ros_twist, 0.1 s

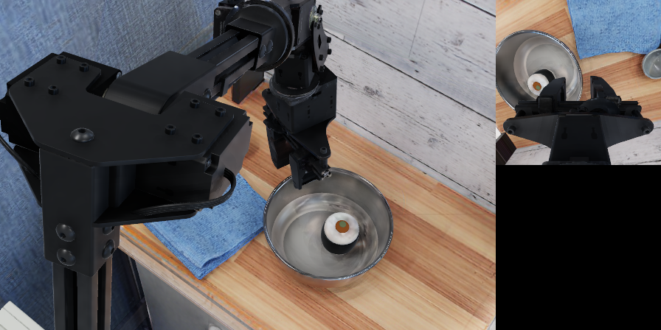R 321 74 70, -8 -16 -98, 36 92 -18, 27. Camera 5 -126 612, 44 35 -83, 63 -78 0

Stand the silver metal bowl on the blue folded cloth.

twist: {linear: {x: -0.007, y: -0.004, z: -0.022}, angular: {x: 0.02, y: 0.01, z: -0.02}}
gripper: {position: 0.026}
